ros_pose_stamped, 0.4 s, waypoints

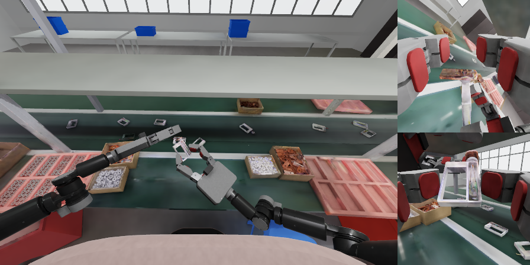R 450 72 233, 66 73 17, 75 -66 -4, 33. L 529 106 292, 63 -77 -11, -48 -50 72, 46. Base. Camera 80 1 751, 69 -1 -73, 0 -100 1
right_pose: {position: {x: 0.4505, y: 0.0718, z: 0.2326}, orientation: {x: -0.594, y: -0.252, z: -0.692, w: 0.324}}
right_gripper: {position: 0.0326}
left_pose: {position: {x: 0.5286, y: 0.1056, z: 0.2918}, orientation: {x: 0.746, y: -0.025, z: 0.440, w: 0.499}}
left_gripper: {position: 0.0458}
base: {forward: 0.0000, left: 0.0000, turn_left: 0.000}

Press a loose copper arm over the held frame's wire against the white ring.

right_pose: {position: {x: 0.4504, y: 0.0719, z: 0.2324}, orientation: {x: -0.594, y: -0.252, z: -0.692, w: 0.324}}
right_gripper: {position: 0.0237}
left_pose: {position: {x: 0.5285, y: 0.1057, z: 0.2916}, orientation: {x: 0.746, y: -0.024, z: 0.440, w: 0.499}}
left_gripper: {position: 0.0457}
base: {forward: 0.0009, left: 0.0006, turn_left: 0.040}
